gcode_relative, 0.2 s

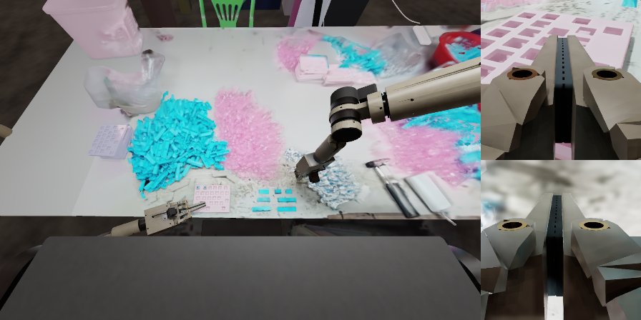R 373 -225 29, 0 0 -100, -27 96 0, 0. L 269 147 24, 36 -91 -20, -93 -37 0, 0. Base. Head 0 66. Camera 172 1 640, 41 0 -91, 0 -100 -1

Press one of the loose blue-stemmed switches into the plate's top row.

T1 G91 G1 X-0.2 Y0.0 Z5.5
